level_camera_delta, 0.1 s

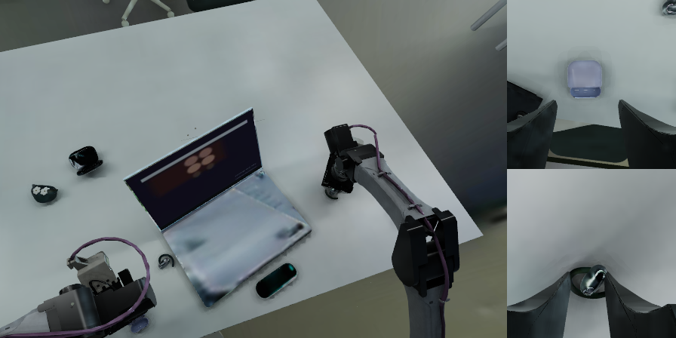R 252 878 406, 12 94 32, 94 -1 -33, 33. L -279 802 58, -16 93 31, 86 -2 51, 61. Camera 895, 1 88 47, 100 -1 0

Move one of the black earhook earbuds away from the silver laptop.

R500498500501500500493 L500500500500500500501
